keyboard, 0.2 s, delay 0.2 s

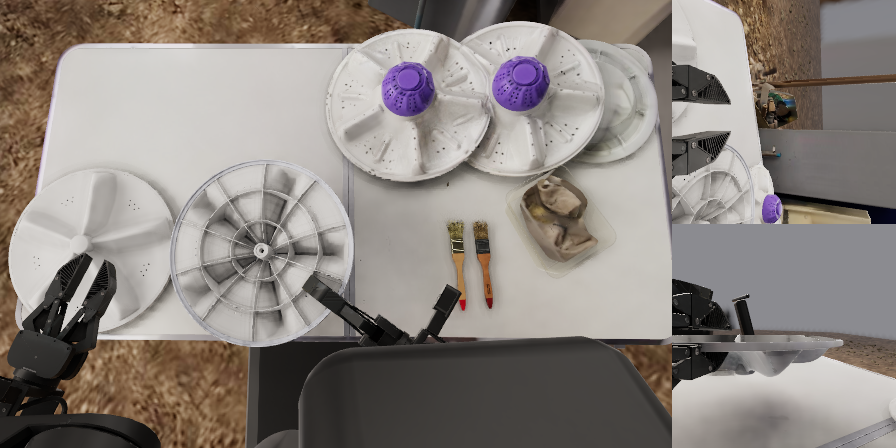R -35 772 56, -80 9 59, 12 99 1, 15. L -347 691 79, 30 17 94, 95 0 -31, 30. Camera 892, 0 98 20, 100 0 0

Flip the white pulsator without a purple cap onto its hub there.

R> f5 k1 j1 x15 L> z2
